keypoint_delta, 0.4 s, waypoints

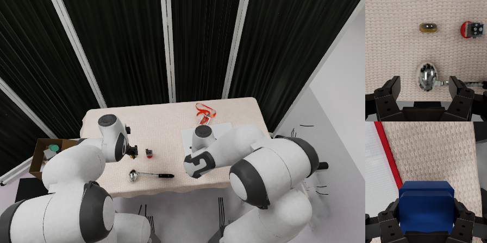R 86 1088 470, 1 100 1, -10 1 -99, 58. L -281 1003 462, 1 100 0, 99 0 11, 62. Camera 1156, 0 83 56, 100 0 0

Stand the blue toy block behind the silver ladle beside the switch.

R504487495494501455503498535 L501501501495500500504500501
